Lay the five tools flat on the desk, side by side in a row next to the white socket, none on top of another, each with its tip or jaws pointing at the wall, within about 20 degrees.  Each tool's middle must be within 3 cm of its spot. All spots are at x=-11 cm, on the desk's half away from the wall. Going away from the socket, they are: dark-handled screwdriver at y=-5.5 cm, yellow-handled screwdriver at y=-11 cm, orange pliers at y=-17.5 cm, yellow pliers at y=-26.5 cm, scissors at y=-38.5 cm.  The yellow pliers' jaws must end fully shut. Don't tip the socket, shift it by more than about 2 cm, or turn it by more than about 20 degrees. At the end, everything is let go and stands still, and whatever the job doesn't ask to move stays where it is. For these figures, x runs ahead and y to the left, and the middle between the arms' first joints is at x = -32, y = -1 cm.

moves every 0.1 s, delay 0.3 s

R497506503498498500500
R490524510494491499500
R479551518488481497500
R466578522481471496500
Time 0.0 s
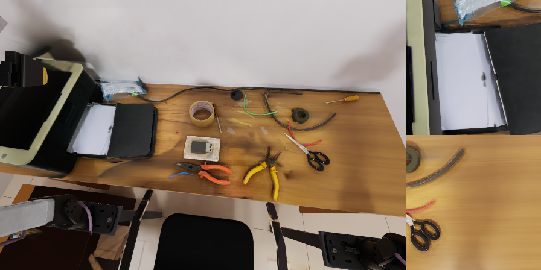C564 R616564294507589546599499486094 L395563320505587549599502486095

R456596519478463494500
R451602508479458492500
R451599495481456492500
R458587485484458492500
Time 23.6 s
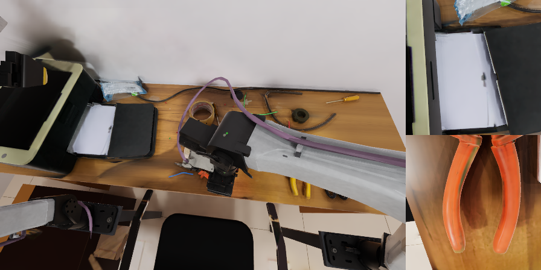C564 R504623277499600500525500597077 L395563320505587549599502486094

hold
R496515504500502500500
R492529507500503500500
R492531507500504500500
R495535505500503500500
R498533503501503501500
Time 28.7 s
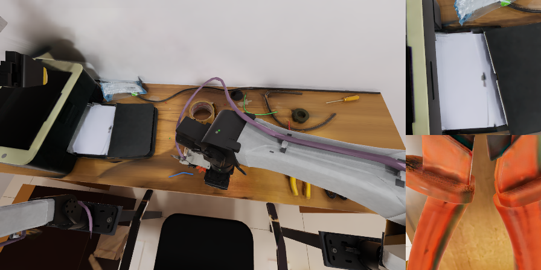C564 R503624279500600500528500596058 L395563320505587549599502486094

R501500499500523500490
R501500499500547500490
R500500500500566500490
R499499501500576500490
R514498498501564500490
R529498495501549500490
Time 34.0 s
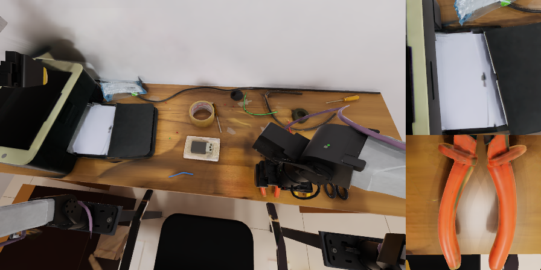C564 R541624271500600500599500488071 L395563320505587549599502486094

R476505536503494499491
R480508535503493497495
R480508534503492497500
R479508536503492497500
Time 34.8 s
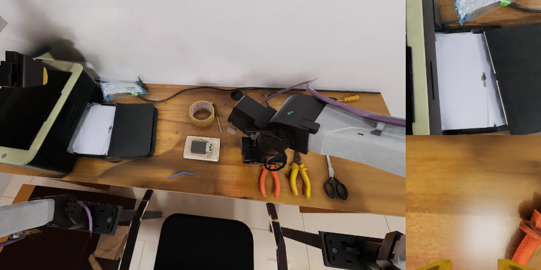C564 R526621289498600509600503496024 L395563320505587549599502486094

R481511534502492497500
R480512534502492497500
R481513534502492496500
R483514532502492496500
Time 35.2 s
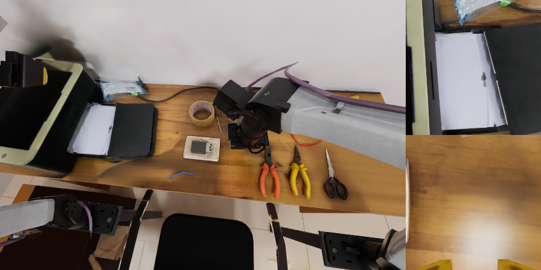C564 R518621301497599513600503502024 L395563320505587549599502486094

R490515522500494496500
R494516518499494496500
R495516516499495496500
R494516517500495497500
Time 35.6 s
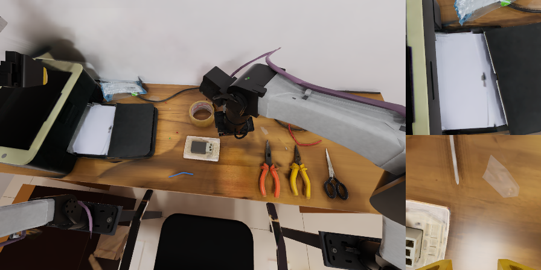C564 R510620312496598518600503508024 L395563320505587549599502486094

R495517515499496497500
R497518512499496497500
R497517511499497497500
R498518509498497497500
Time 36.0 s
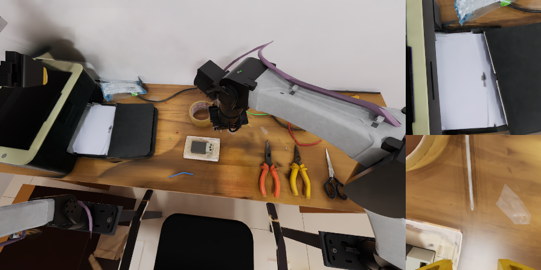C564 R507620317495598520599502512024 L395563320505587549599502486094

R498517510498497497500
R498518510498497497500
R500518508498498497500
R501519505498498497500
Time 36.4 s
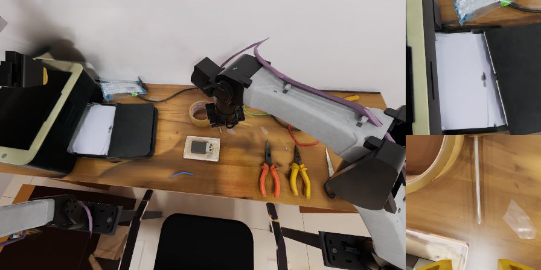C564 R505620320495598521599502514024 L395563320505587549599502486094

R503519503498499497500
R502518503498499497500
R502518503498499497500
R502518503498499497500
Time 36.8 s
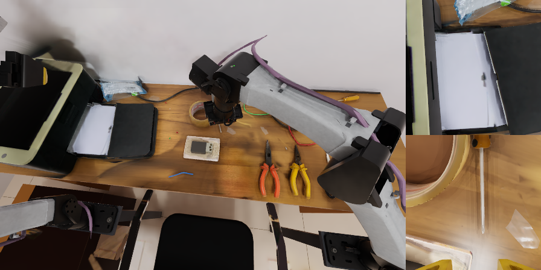C564 R504620321495598521599502515024 L395563320505587549599502486094

R502516502498499498500
R501510502
R500503501
hold
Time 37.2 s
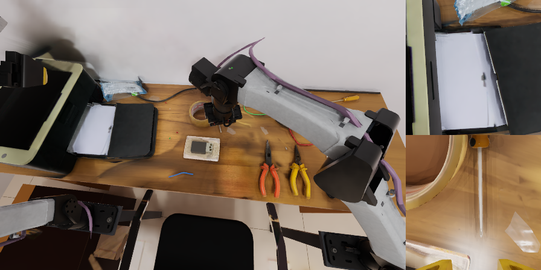C564 R504623322497598520599500516024 L395563320505587549599502486094

hold
hold
hold
hold
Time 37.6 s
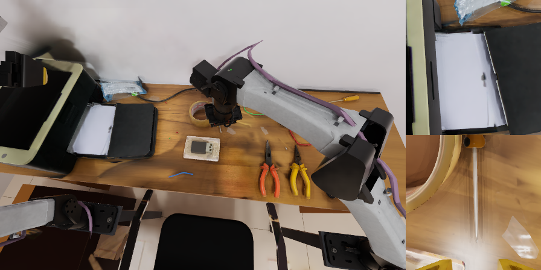C564 R505625322498598519599499516024 L395563320505587549599502486094

hold
R499498499
R499498500
R499498500
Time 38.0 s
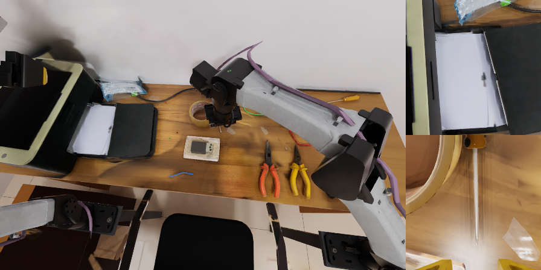C564 R505625322498598519599499516024 L395563320505587549599502486094

R500509504
R501519507
R501525509
R501520509
R499518509
R499520507
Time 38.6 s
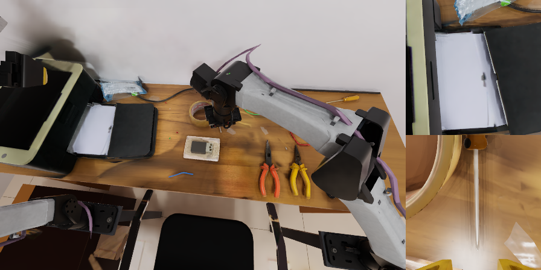C564 R505628323498598519599499516024 L395563320505587549599502486094

R500523505
R500523504
R501521504
R501517503
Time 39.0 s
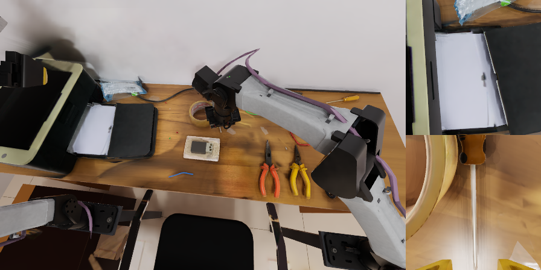C564 R505631325497598520599500516024 L395563320505587549599502486094

R501516503
R501517502
R502518502
R502516501
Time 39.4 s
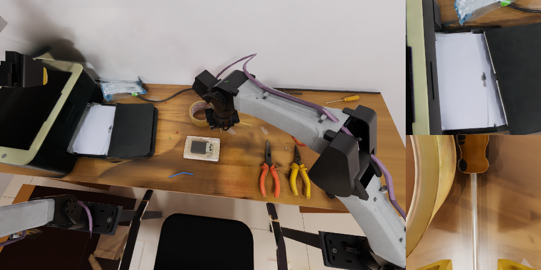C564 R505635326497598520599500516024 L395563320505587549599502486094

R502513501
R502510501
R502509501
R502509501
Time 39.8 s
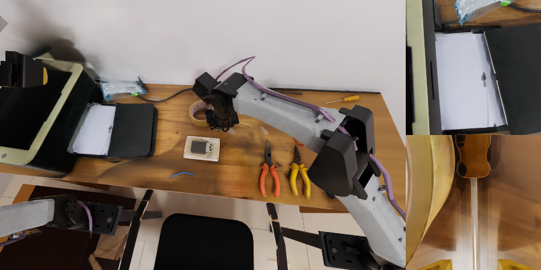C564 R504637326497598520599500516024 L395563320505587549599502486094

R502509501
R501507500
R501504499
hold
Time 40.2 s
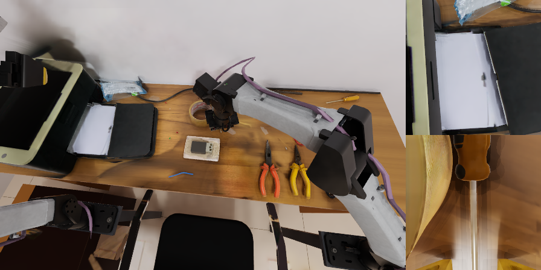C564 R505638326497598520599500516024 L395563320505587549599502486094

hold
R500500499500499500476
R500500499500499500476
R499501498500499500491
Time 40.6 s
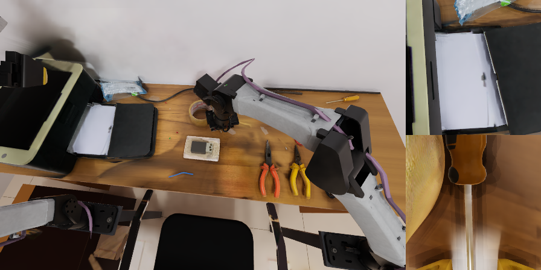C564 R505639326497598519599500516024 L395563320505587549599502486094

R500501498
R500501498
R500501497
R504482494
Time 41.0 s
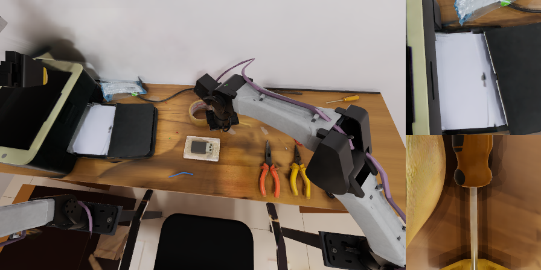C564 R505639327497598520599500516002 L395563320505587549599502486094

R509465491
R517446482
R523428476
R517431482
R507442493504500504498
R502464498503500503498
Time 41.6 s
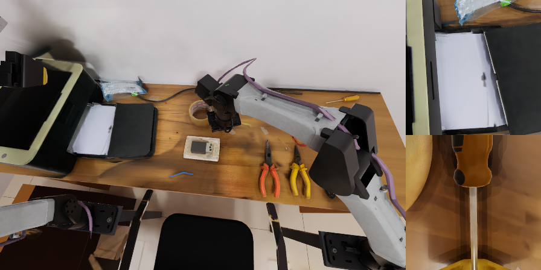C564 R508637323500599517599498517002 L395563320505587549599502486094

R503481497
R502484498
R501483499
R500483501
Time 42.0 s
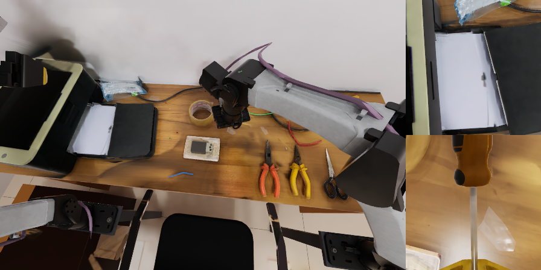C564 R511625321498598518599499517002 L395563320505587549599502486094

R499484502503500502498
R498485502503500502498
R499488502503500502498
R499491502
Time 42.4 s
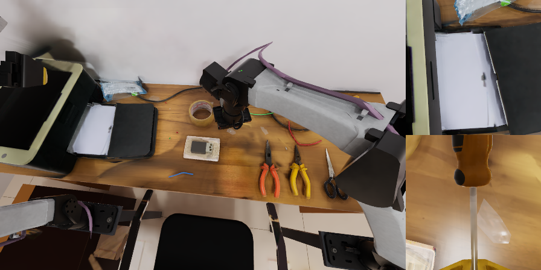C564 R511625320499599517599498517002 L395563320505587549599502486094

R499496501
hold
R500503501
R500503501
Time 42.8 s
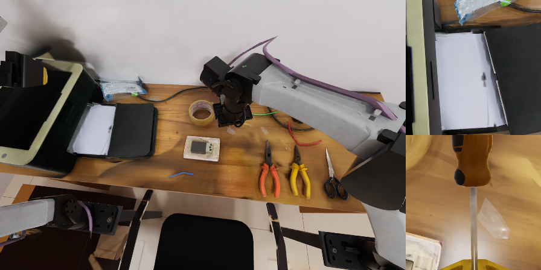C564 R511621320497598519599500517002 L395563320505587549599502486094

R500503501
R500503501
R500503500
R500503500
R501503499
R501503499
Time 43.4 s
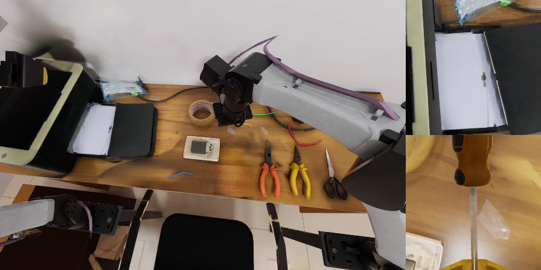C564 R511621320496598519599500517002 L395563320505587549599502486094

R501502499
hold
hold
R502501484496496499498
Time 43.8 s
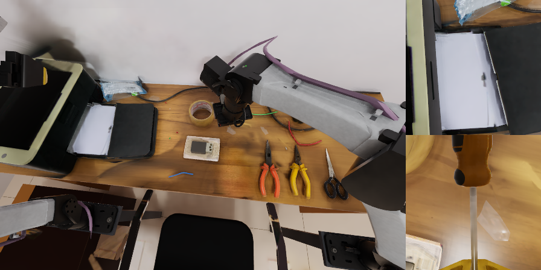C564 R511621320497598520599500517002 L395563320505587549599502486094

R505501469492492498498
R507500456489489497498
R502494464491491500498
R499492460490489500498
R500494456489488499498
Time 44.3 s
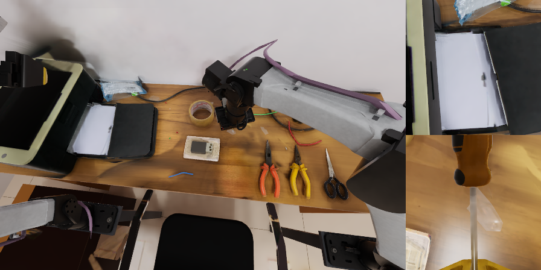C564 R514623317500599515598497519002 L395563320505587549599502486094

R505497448486487498498
R504498457488490498498
R501497471492470498498
R499496485495449499498
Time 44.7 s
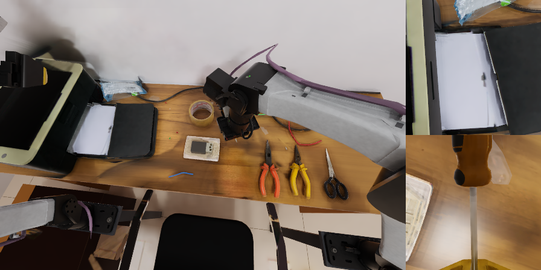C564 R515622306500600508596498529002 L395563320505587549599502486094

R500497490496432499498
R499498491496422500498
R499498492496417500498
R499497492497415500498
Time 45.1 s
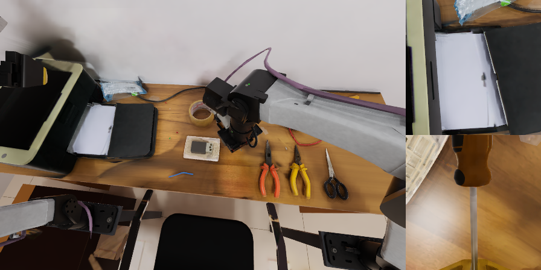C564 R516622299501600502583498556002 L395563320505587549599502486094

R499498492497414500498
R499497492497414500498
R498497493497413500498
R498497493497413500498
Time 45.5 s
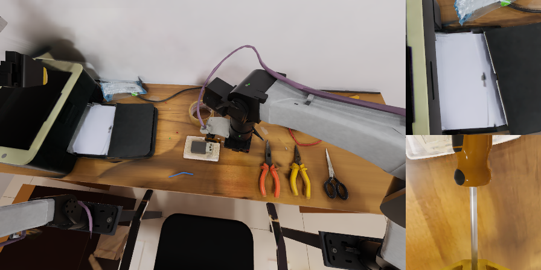C564 R516622299501600502520497598002 L395563320505587549599502486094

R498499492495429503498
R498501492491445506498
R498507491488458508498
R497512490485465508498
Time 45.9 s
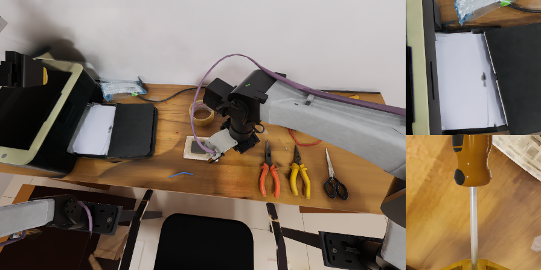C564 R516622299501600502443499582002 L395563320505587549599502486094

R499521491483469508498
R498530490481471506498
R498544488484479504498
R498552487487487502498
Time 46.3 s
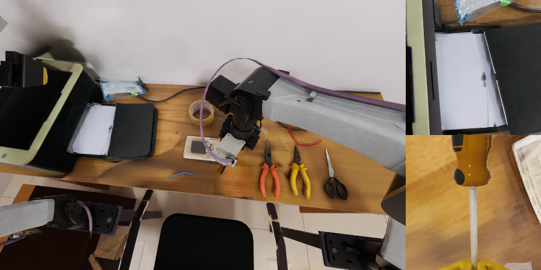C564 R516622299496600496414498551002 L395563320505587549599502486094

R499540486490493501498
R498535489491496501498
R498532491492498501498
R500528490492499500498
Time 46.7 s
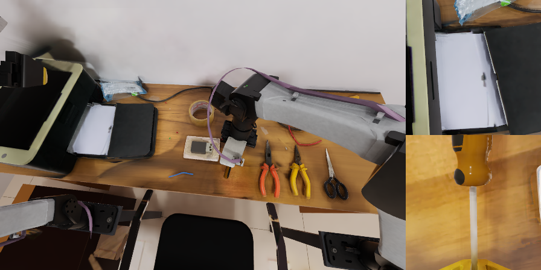C564 R516631299494599487406499533002 L395563320505587549599502486094

R502524488491500499498
R502517488492500498498
R502513488492501498498
R503513487491501498518
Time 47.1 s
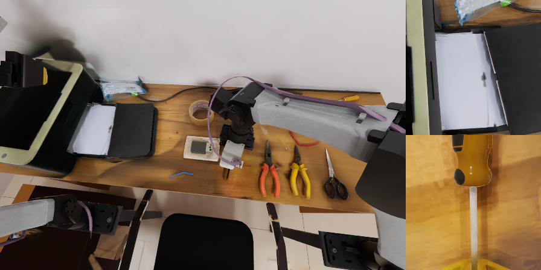C564 R515637300493599487405497530002 L395563320505587549599502486094

R503513487491501498518
R503513487491501498514
R503513487491501498500
R503513487491501498500
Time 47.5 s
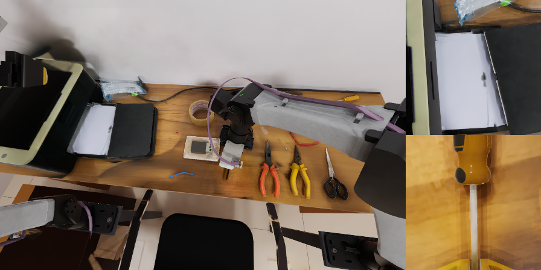C564 R515637300493599487405497530012 L395563320505587549599502486094

R504511489492501498500
R504495491494500498500
R503480495497500499500
R502464497
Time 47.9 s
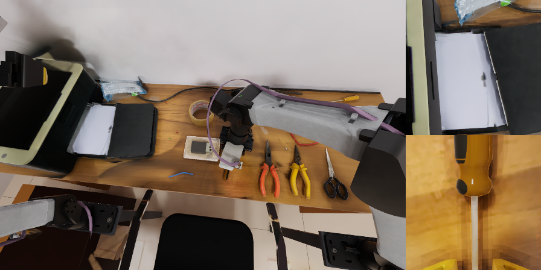C564 R515639298493598484405498531019 L395563320505587549599502486094

R500452500
R501454499500500500515
R502460498500500500515
R505473496500500500508
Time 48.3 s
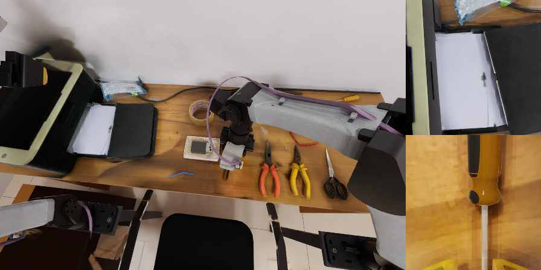C564 R515635297494598480405501531019 L395563320505587549599502486094

R504480497
R502483499
R501483501
R500484501503500502500
